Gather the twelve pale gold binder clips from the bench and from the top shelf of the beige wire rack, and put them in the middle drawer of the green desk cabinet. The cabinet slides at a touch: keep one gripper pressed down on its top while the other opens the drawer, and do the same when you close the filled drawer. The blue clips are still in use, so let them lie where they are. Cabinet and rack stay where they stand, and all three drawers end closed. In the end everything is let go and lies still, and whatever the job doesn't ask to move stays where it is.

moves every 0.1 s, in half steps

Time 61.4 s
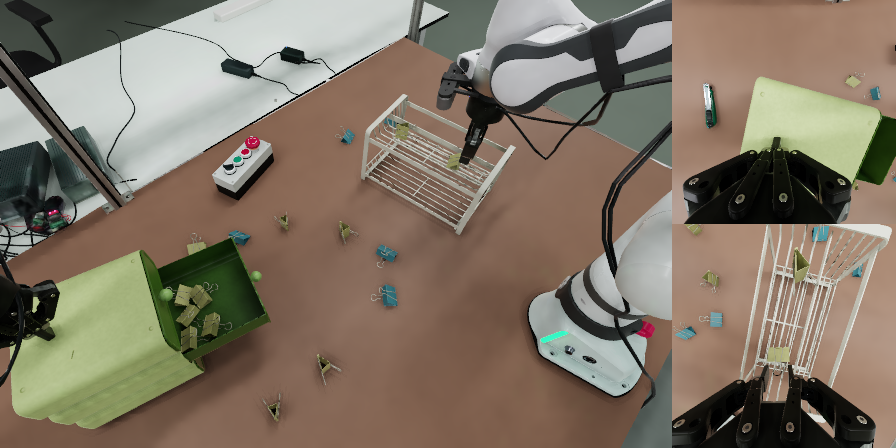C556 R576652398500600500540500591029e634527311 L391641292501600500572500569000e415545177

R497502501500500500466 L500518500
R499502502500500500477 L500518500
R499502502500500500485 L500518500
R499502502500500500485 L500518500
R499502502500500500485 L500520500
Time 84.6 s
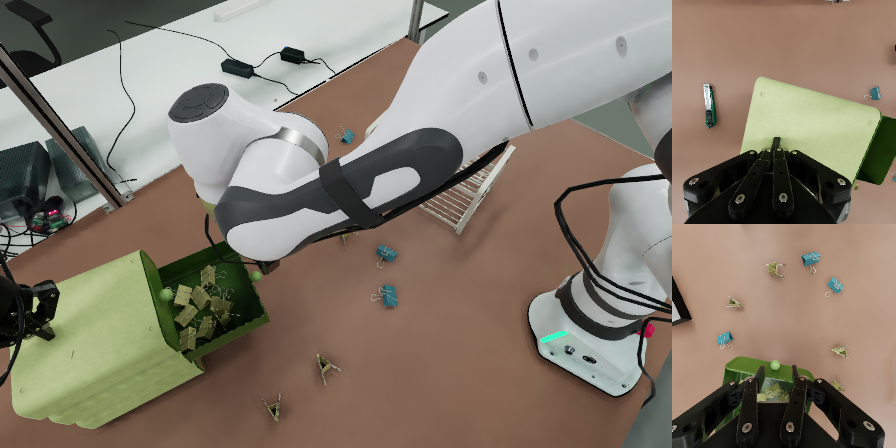C556 R467654333501600500567499426048e577542314 L391641292501600500572500569000e415545177

R591530595 L500518500
R593530596501504503500 L500518500
R591532595500506500500 L500518500
R589538594 L500518500
R587542593499504502500 L500518500
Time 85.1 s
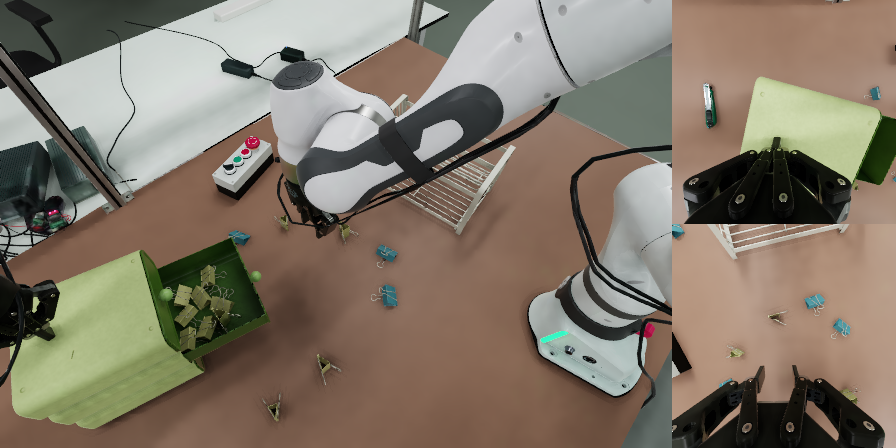C556 R492663358501600500564499423048e587536320 L391641292501600500572500569000e415545177

R577546581 L500516500
R568548570499504502500 L500516500
R545552551 L500516500
R532554539 L500516500
R511550521 L500518500
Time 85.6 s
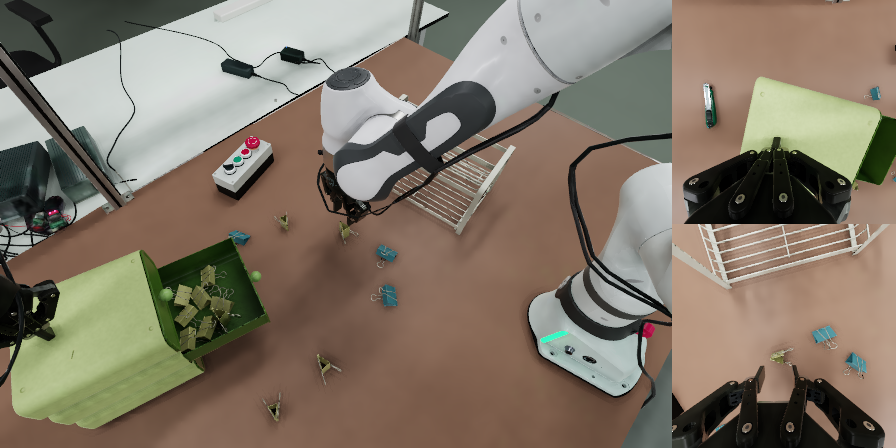C556 R506676373501600500562499422048e587536325 L391641292501600500572500569000e415545177

R504540508 L500518500
R496518501 L500518500
R497506501 L500518500
R497498503 L500518500
L500518500
L500518500
L500518500
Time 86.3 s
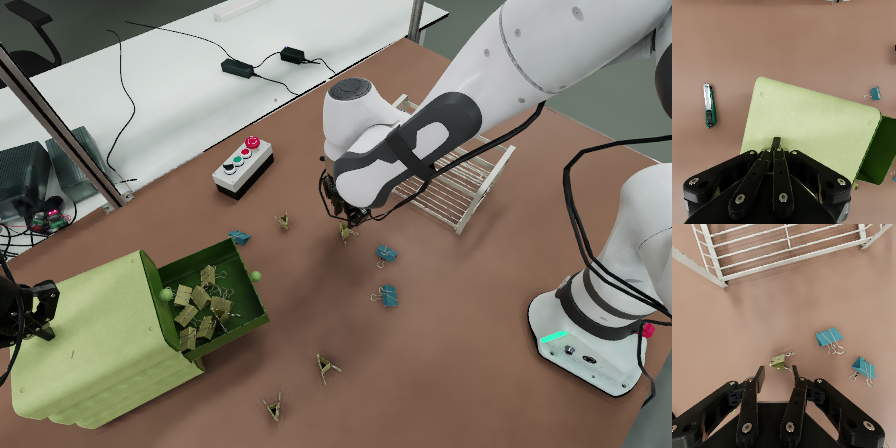C556 R506679373500600500562500422048e584538325 L391641292501600500572500569000e415545177

L500518500
L500518500
R501514504500508500500 L500518500
R499526508500514500500 L500518500
R499534508502508501500 L500518500
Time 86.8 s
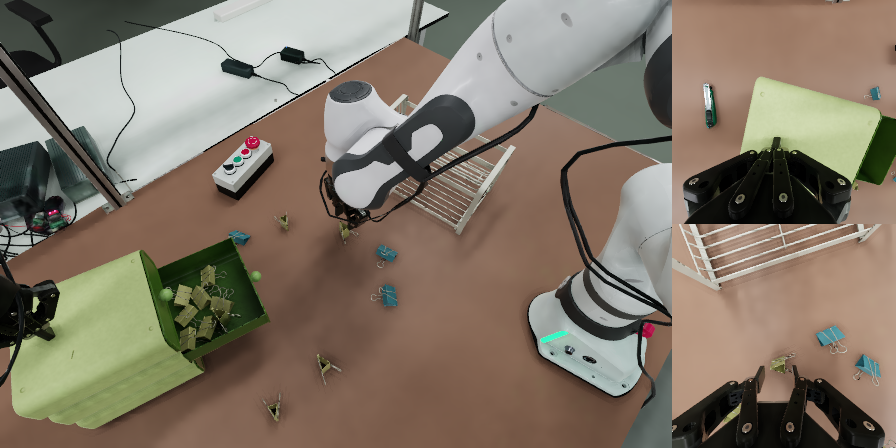C556 R507682374500600500558499418048e583539326 L391641292501600500572500569000e415545177

R497532503 L500518500
R498520499 L500520500
R499514502 L500520500
R497506501500500500460 L500520500
R498502499500500500460 L500518500
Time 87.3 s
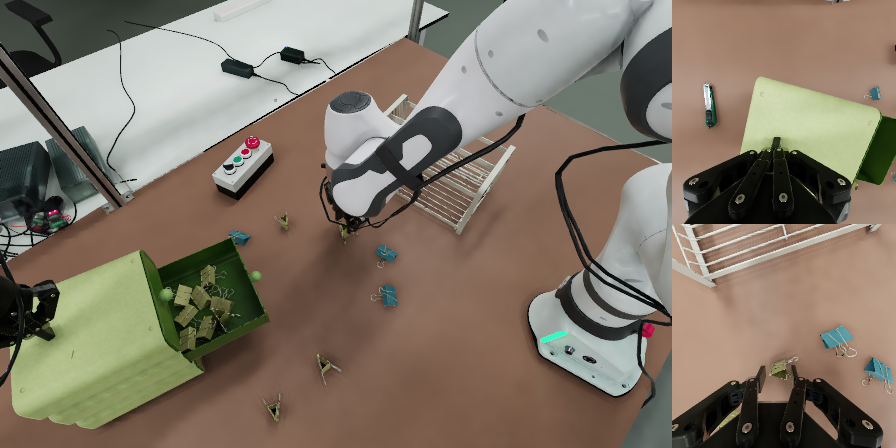C556 R506686374500600500558500418040e580540326 L391641292501600500572500569000e415545177

R498502499500500500460 L500518500
R500502500500502500465 L500518500
R500502500500502500475 L500518500
R500502500501500498475 L500518500
R500502500501500498475 L500518500
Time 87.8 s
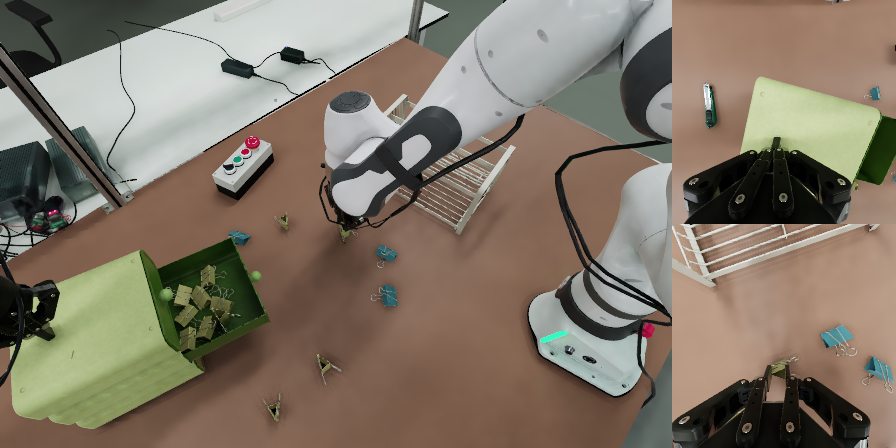C556 R506686374500600500557500418025e580540326 L391641292501600500572500569000e415545177

L500518500
L500516500
L500516500
L500516500
R484486490500496500490 L500516500
R470470478500492500490 L500518500
R444440461500484500490 L500518500
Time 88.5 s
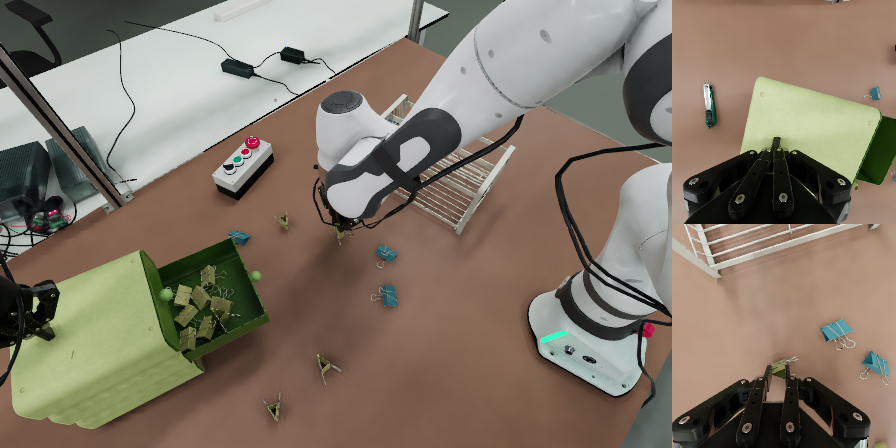C556 R502683371500600500561500421025e580540325 L391641292501600500572500569000e415545177

R434420453500478500490 L500518500
R426408447500472500490 L500518500
R422410446498468499490 L500518500
R420412445499464497490 L500518500
R420410445501464498490 L500518500
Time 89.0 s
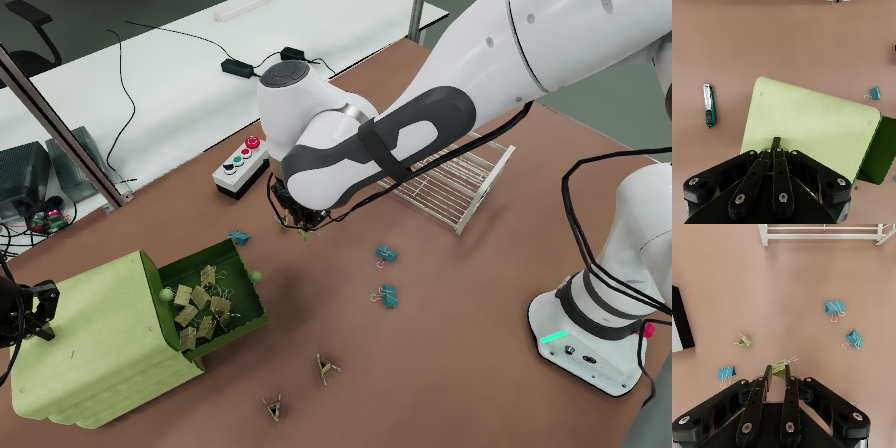C556 R481660356500600500581500442025e582539321 L391641292501600500572500569000e415545177

R420410445500462500490 L500518500
R417410447500460500490 L500518500
R417412448499462497490 L500518500
R414414445501464498490 L500518500
R406438438501464498490 L500518500
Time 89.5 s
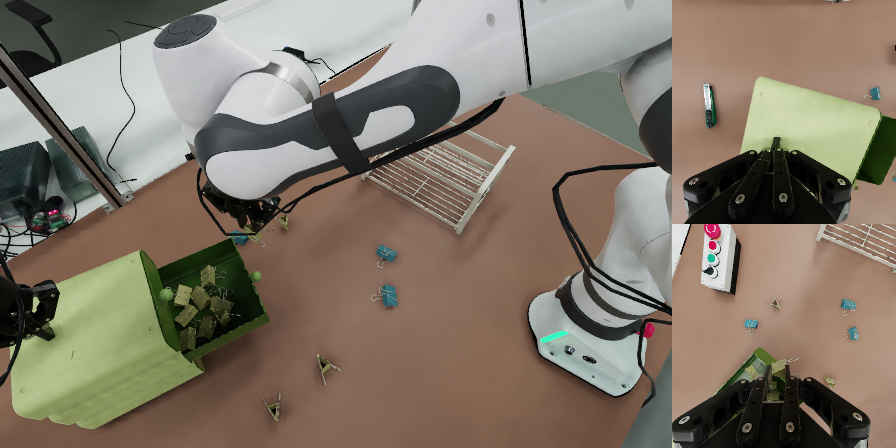C556 R459639341500600500597500474025e574544318 L391641292501600500572500569000e415545177

R400456436500466500490 L500518500
R415526446499470497490 L500518500
R431578460498472499490 L500520500
R462602482500482500490 L500520500
R479584492499492502490 L500520500
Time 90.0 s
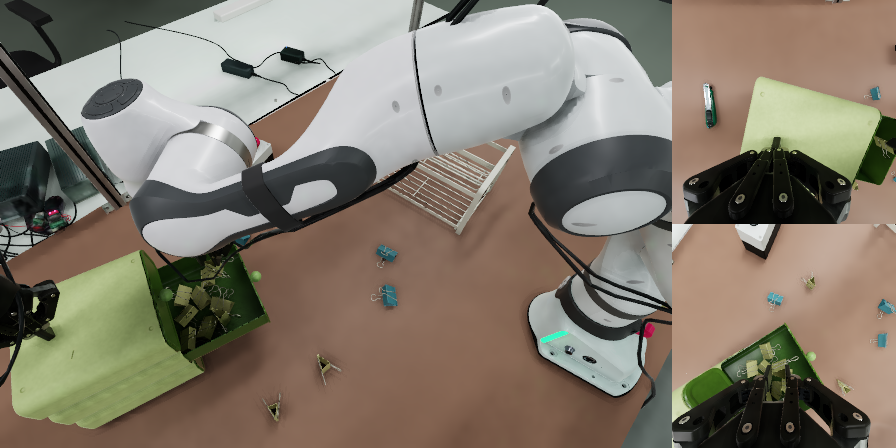C556 R443653330501600501600499497025e559558316 L391641292501600500572500569000e415545177

R498552499 L500518500
R498540499 L500518500
R497530501 L500518500
R498522499 L500518500
R500510500 L500518500
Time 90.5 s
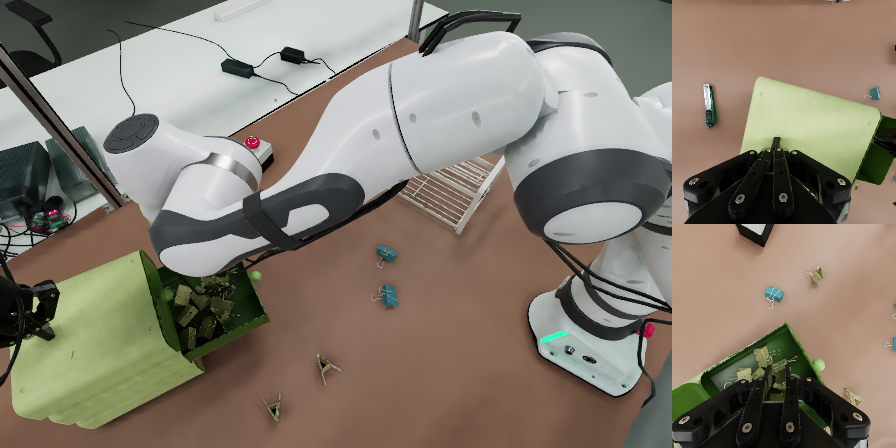C556 R443663330501600501600499498025e557561316 L391641292501600500572500569000e415545177

R498508499 L500518500
L500518500
L500518500
R498492499 L500516500
R498492499 L500516500
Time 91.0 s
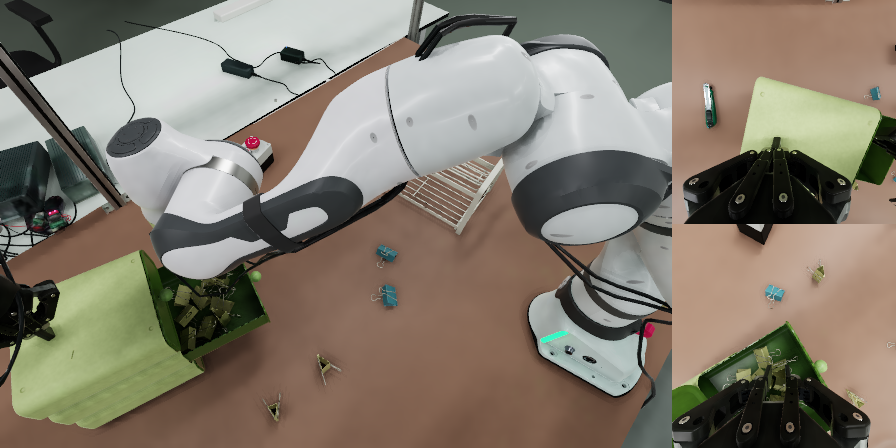C556 R442664330501600500600499498025e557562316 L391641292501600500572500569000e415545177

R502496501 L500516500
L500518500
L500518500
L500518500
L500518500
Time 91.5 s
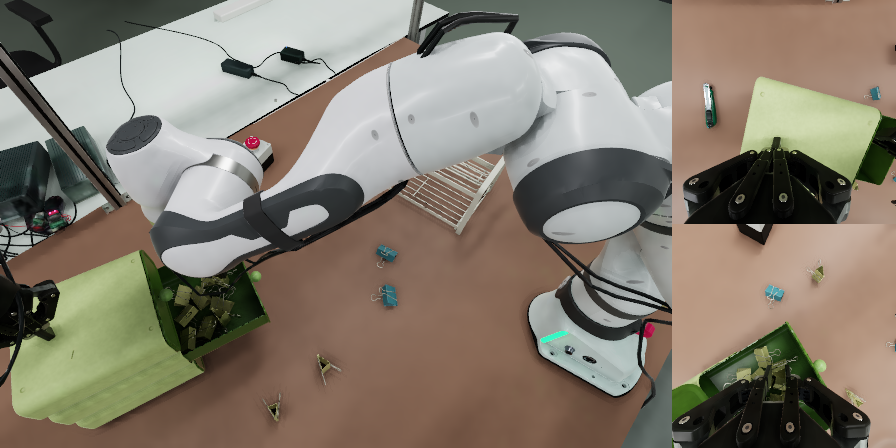C556 R443664330501600500600499498025e557561317 L391641292501600500572500569000e415545177

L500518500
L500518500
L500518500
R500498500500500500514 L500518500
R500498500500500500511 L500518500
R500494500500500500511 L500518500
R500494500500500500505 L500518500
